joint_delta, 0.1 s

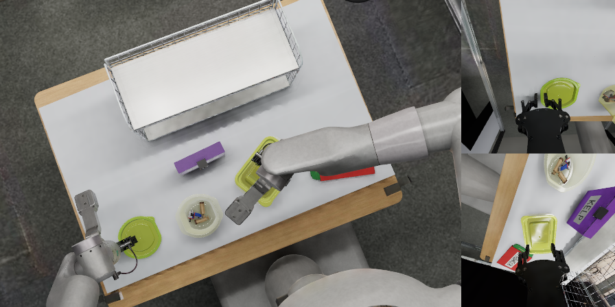R joints 63 21 -101 -96 -7 48 63, 304 -22 114, 0 1 -100, 87 50 0, 58. L joints -37 66 85 -87 -109 37 29, 274 382 21, 1 0 -100, 6 -100 0, 17. Camera 285 88 1378, 7 -3 -100, -38 -92 0

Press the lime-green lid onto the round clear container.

R500500500500500500500499 L504492503510506496494500
